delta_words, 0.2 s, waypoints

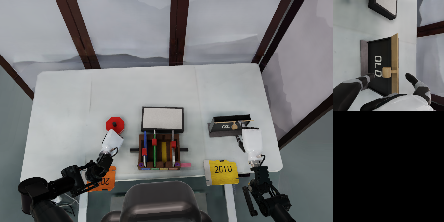R 318 1103 440, -39 66 64, -5 -71 70, 53, tips -33 120 188, -38 187 193, -34 130 137, -57 132 135, -75 133 133. L -227 1253 435, -19 96 22, 70 -2 71, 14, tips 46 132 180, 52 163 188, 48 129 136, 70 131 131, 89 132 128. Camera 1275, 2 90 43, 100 -2 0

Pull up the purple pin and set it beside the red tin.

R close 1t500500500i500500500 L down 9 near 1 tipaway 0 close 14t500500500
